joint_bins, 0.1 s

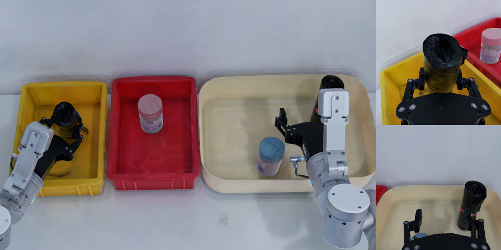R joints 36 31 -30 -89 51 33 -23, 670 -227 176, 94 9 -34, 9 -100 0, 69. L joints -31 25 23 -66 -17 3 -13, 685 228 104, 93 -33 -16, -36 -91 -21, 46. Camera 96 -25 1039, 54 1 -84, 2 -100 0

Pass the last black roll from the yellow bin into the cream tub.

128 128 128 128 128 128 128 254 128 128 128 128 128 128 128 0
